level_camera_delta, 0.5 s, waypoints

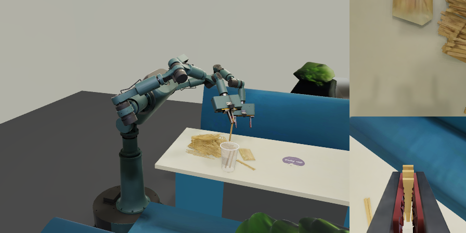R 302 575 1504, 21 69 -69, -95 0 -30, 4. L 443 741 1850, 1 87 -49, -100 0 -3, 86. Base. Camera 865, 0 34 94, 100 0 0

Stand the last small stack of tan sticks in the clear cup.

R500586501500501500496 L500500500500500500499 B500500500
